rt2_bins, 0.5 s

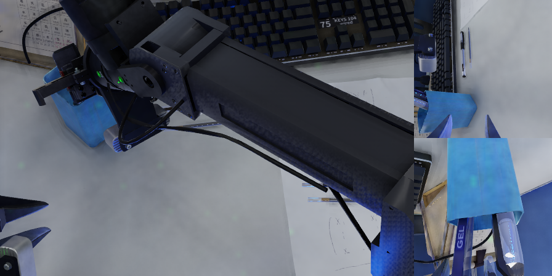R 458 179 142, 56 50 -66, -58 81 12, 28. L 261 217 118, 58 -67 -47, -61 2 -79, 26. Camera -5 0 715, 52 5 -85, 1 -100 -6

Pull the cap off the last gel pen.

0 115 115 152 129 129 127 173 128 128 128 128 128 128 180
